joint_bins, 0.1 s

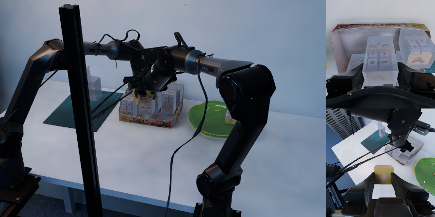R joints 48 71 -55 -3 34 8, 236 -35 245, 44 50 -75, 70 -71 -7, 39. L joints -37 124 -103 19 52 -45, 446 27 112, 41 0 -91, 1 100 1, 51. Camera -732 -358 803, 82 23 -52, 26 -96 0

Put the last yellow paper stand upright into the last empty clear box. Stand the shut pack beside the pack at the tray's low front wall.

128 128 128 128 128 128 74 128 128 130 129 126 127 105
